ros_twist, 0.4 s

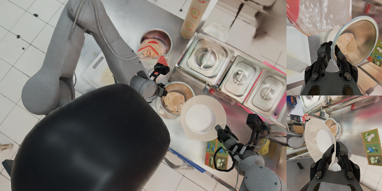R 390 -194 287, 27 61 -74, 29 -79 -54, 4. L 369 63 86, 47 -21 -86, 31 -87 38, 6. Camera 159 -31 974, 13 16 -98, 78 -63 0

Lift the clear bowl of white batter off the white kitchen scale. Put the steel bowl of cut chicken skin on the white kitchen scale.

right_twist: {linear: {x: 0.000, y: 0.000, z: 0.000}, angular: {x: 0.00, y: 0.00, z: 0.00}}
right_gripper: {position: 0.000}
left_twist: {linear: {x: -0.001, y: 0.001, z: -0.001}, angular: {x: 0.01, y: 0.01, z: -0.01}}
left_gripper: {position: 0.037}
